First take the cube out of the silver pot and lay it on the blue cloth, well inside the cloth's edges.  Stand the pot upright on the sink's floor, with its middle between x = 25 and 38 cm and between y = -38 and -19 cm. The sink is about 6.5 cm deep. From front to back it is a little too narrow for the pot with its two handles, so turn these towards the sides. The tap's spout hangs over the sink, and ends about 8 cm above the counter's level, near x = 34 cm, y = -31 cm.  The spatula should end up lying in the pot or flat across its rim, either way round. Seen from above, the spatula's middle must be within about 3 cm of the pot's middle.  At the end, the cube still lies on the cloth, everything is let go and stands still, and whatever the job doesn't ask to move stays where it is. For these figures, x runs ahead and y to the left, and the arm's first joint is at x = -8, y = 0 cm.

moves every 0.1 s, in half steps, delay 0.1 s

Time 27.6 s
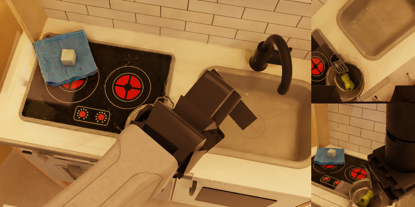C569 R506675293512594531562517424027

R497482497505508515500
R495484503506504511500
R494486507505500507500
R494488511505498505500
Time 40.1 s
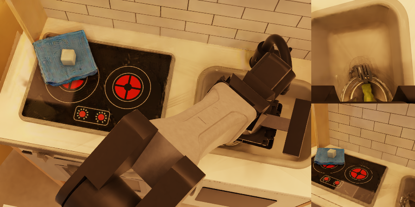C569 R539699315533593514472524407030

R510532490492504500500
R508532490492504500500
R509532488492504500500
R509532488492504500500
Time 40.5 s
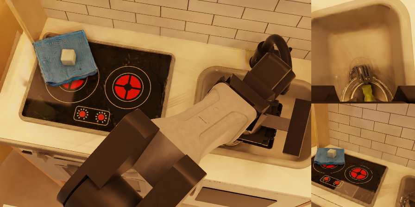C569 R540700315533593514472524407030

R506528489492504500470
R508514491494504499470
R509502498498502500483
R507502497498502500484
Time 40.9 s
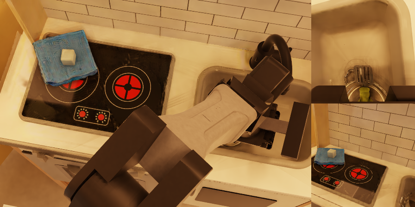C569 R540703314533594511471521407016

R505500497498502500484
R503500497500502502484
R498498500499504504490
R493494503501506506490
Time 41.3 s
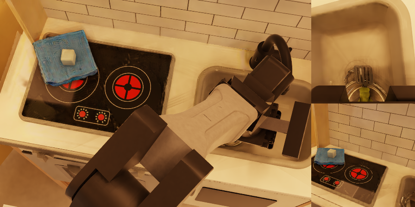C569 R541703314534594511471521407016

R485492503502508509490
R477490503502510511490
R474490505501510513490
R470490508501508513490
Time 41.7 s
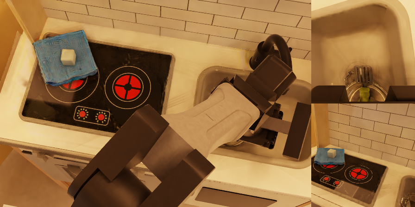C569 R541703314533594510468522408016

R467490511503508513490
R467492511503506513490
R469492510505506513490
R471490510504502511490
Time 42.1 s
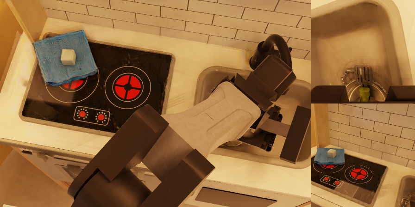C569 R540703314531595508462520410016

R475490513504500509490
R475490511504500509490
R475490511504498509490
R475490513504498509490
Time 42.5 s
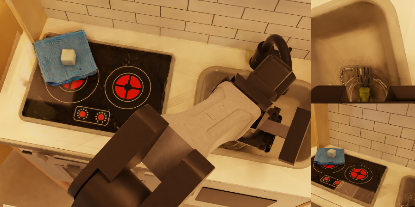C569 R540703314530595508460520411016

R477490511505498507490
R483492511503498505490
R490492508
R497492503
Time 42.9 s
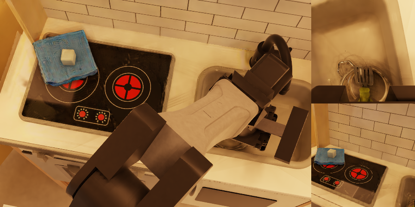C569 R537703315527596509460519410016

R502492502
R502492500
R502492500
R502492500
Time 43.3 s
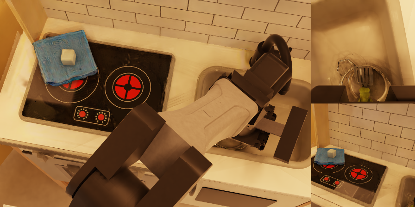C569 R537703315526596509460519410016

R504492501
R504492501
R504492501
R504492501
R504494501
R504494501
R504494501
R504496501
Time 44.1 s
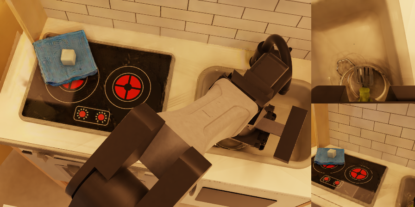C569 R537703315526596509460520410016

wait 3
R502502498499502496490
R504502499498504491490
R507506497494510480490
R509510494488516471490
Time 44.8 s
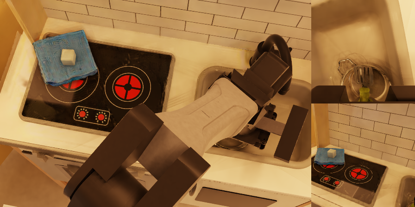C569 R537702315528596509460520411016

R512518492483518466490
R519524490481520463490
R523524489480520467490
R524528485482518472490
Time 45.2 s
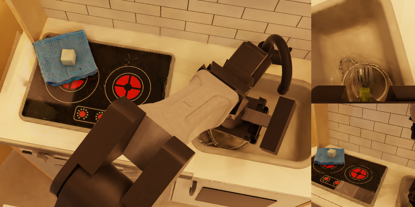C569 R537702316542591500458519411016

R519530486482516480490
R515536487481512484490
R512538490482510490490
R508542490483508494490
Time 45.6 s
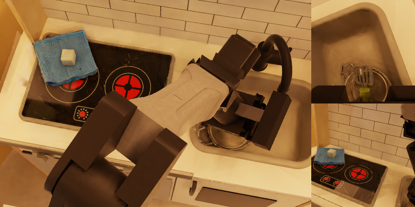C569 R538701316550586494456519412016

R505542487484506499490
R500542482485504501490
R498542481487504501490
R496542483487504503490
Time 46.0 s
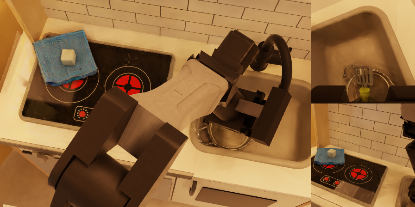C569 R540701316552585492455519412016

R496542483487504503490
R496542483487502503490
R495536485489502504490
R496522491493502503490
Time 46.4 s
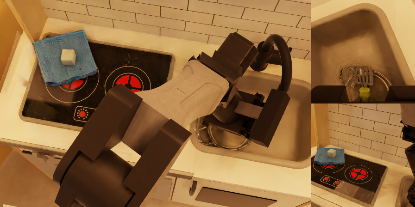C569 R539705315551585487454514412016

R498506498
hold
hold
hold
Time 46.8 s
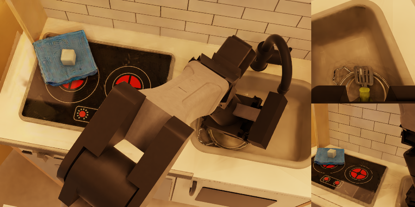C569 R539706314551585486454513412016

hold
R502500500500500500514
R500500500500498500512
R500500500500498500512
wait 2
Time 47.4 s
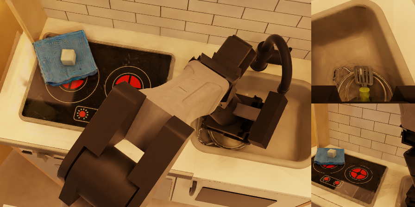C569 R539706314551585486454513412028

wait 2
R500488500
R500474500498500500500
R502460502
R505446505500500498500
R508450518512498490478
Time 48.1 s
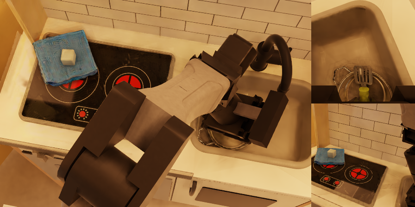C569 R539705314550585485454512412028

R510460529522498482478
R513464535529498478490
R518468541532498474494
R526478542531498478494
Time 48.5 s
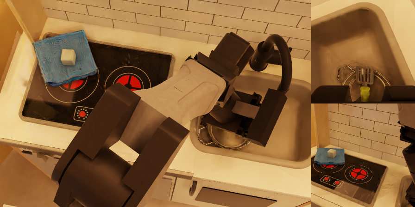C569 R539704316554584489455518413012

R530488539529500480494
R526496530521500486490
R523504519514500491490
R519504516512496492490
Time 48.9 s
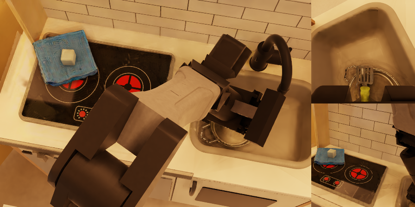C569 R542704321560580498457530415012

R513508515512494492490
R512510521514488491490
R511512525517484489490
R512508531519480490504
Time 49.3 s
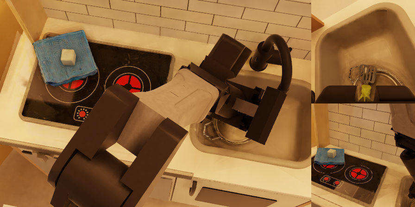C569 R545703324565576504462538416000

R506512530518478492506
R504512528516478493506
R503512525515480495500
R502514521513484499500
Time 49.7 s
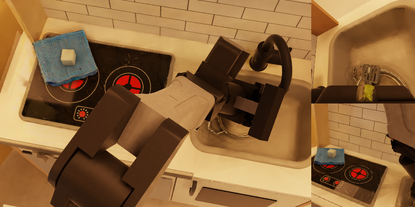C569 R546703328568572513470545416001

R501516515513486499500
R491504506510490502500
R476494499507492504500
R455480480501498515500
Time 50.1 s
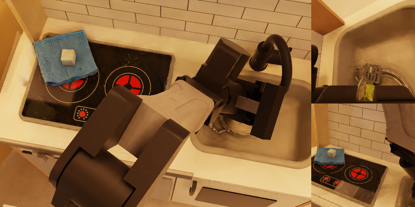C569 R547702329570569517474547416001

R439466462493506523500
R432454447487514532518
R432448445487518534518
R446454454490518529509
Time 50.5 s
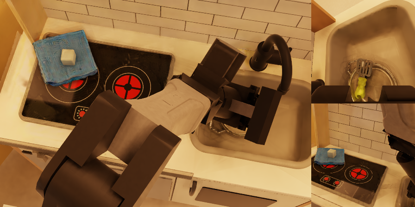C569 R541701324564576511467540414016

R457456462492518527500
R462458467493516525500
R465456470495516522500
R470454477500514518500
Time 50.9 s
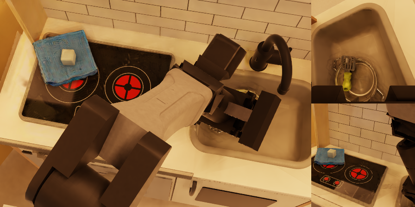C569 R536698317555584499456528415020

R473456482503512517500
R478456487505510515500
R484456490506510511500
R483454492508510512500
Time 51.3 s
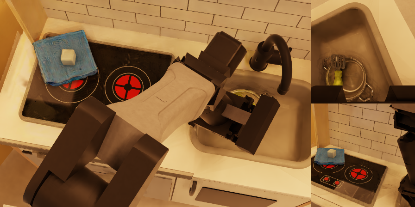C569 R532697314548588492450520416020

R485452493508510510500
R490454498509510508500
R495456503511508504500
R499460506512506503500
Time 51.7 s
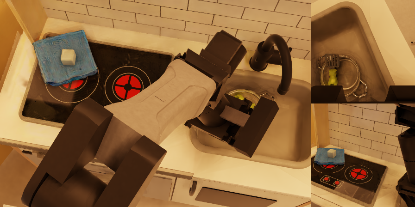C569 R530696312544589490447517417020

R499462506512504503500
R501462506512504501500
R503462507512504501500
R505466507511504498500
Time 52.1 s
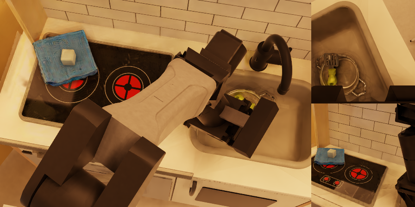C569 R529694312543590490446517418020

R505478505506502499500
R502494502
hold
R498506498
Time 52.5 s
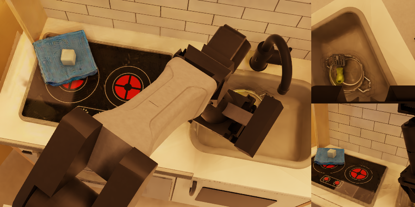C569 R530690313544590494445521419020

R498506498
R500504498
R500504498
R500504498
R500504498
R500504498
R500504498
R500504498
R500504498
R500504498
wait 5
R513514497498496500500
R528526494498490498500
R547544492497482495500
R556560496497476495500
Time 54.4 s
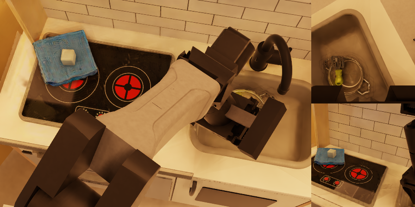C569 R532691312544590493446520418020

R541556501498478498500
R524558503498480498500
R515556507500482498500
R506548509502486498500
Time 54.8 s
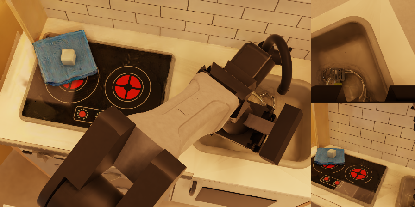C569 R540697310546589495452520415020

R503550507502490500500
R502548502502492502500
R501546504502494502500
R500546502
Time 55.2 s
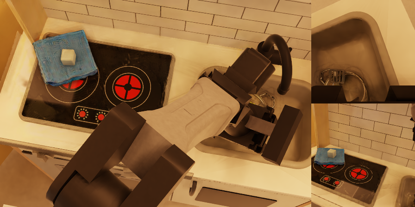C569 R541701311547588497455521413020

R496538501
R494530501
R494524501
R492524500
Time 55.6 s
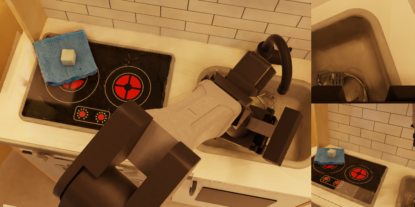C569 R542703311547588497455521413020

R492522498
R494516499
R498506502500498500480
R502498502500500498480
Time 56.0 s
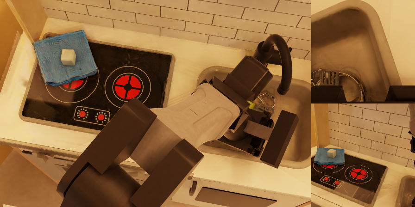C569 R541707311545589498456520412014

R502496502500500498493
hold
hold
hold
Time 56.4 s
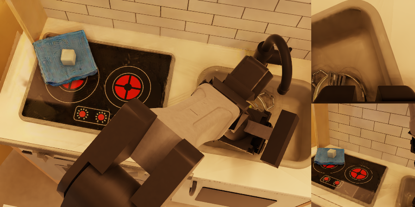C569 R541707311546589498456521412004

R498492500
R498486500502500498496
R498478500505500497496
R500468500507500495496
R498468500505500497496
R498470500
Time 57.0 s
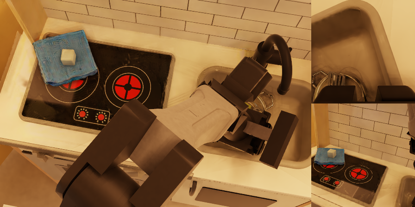C569 R541707311546589499456522413004

R502470502
R502470502
R502470502
R502470502
R500472502
R500476502
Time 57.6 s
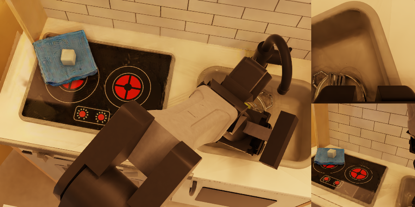C569 R541705311547588499457522413004

R502484502
R500494500
hold
hold
